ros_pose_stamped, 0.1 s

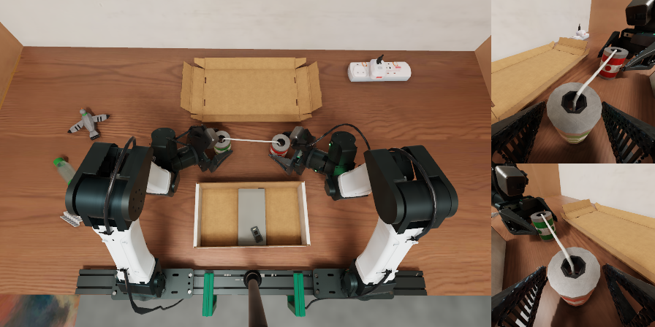R 374 -81 52, 49 82 -31, 86 -51 0, 82. L 386 91 48, 52 -79 -32, -84 -54 0, 82. Camera 65 30 790, 32 -1 -95, 0 -100 1
right_pose: {position: {x: 0.3739, y: -0.0812, z: 0.0520}, orientation: {x: -0.703, y: -0.399, z: -0.512, w: 0.292}}
right_gripper: {position: 0.0818}
left_pose: {position: {x: 0.3859, y: 0.0907, z: 0.0476}, orientation: {x: 0.714, y: -0.388, z: 0.513, w: 0.278}}
left_gripper: {position: 0.0824}

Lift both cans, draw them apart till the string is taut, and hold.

right_pose: {position: {x: 0.3750, y: -0.0821, z: 0.0518}, orientation: {x: -0.704, y: -0.397, z: -0.514, w: 0.288}}
right_gripper: {position: 0.0824}
left_pose: {position: {x: 0.3857, y: 0.0906, z: 0.0476}, orientation: {x: 0.714, y: -0.388, z: 0.512, w: 0.278}}
left_gripper: {position: 0.0827}
